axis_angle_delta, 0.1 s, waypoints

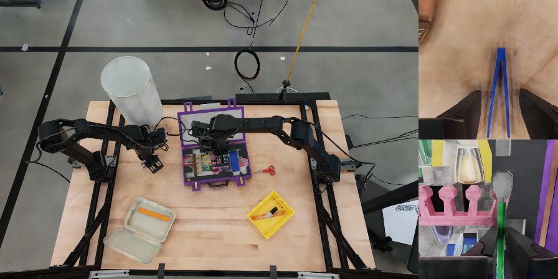R 99 -29 50, 0 0 -100, 99 12 0, 5. L 71 278 12, 0 -1 -100, -77 -64 0, 31. Camera -299 4 1055, 41 1 -91, 1 -100 -1

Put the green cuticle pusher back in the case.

right position: 0.0 0.0 0.0; gripper: 0.0
left position: -0.1 0.0 0.0; rotation: 0.10 0.95 -0.31 0.2; gripper: 3.0
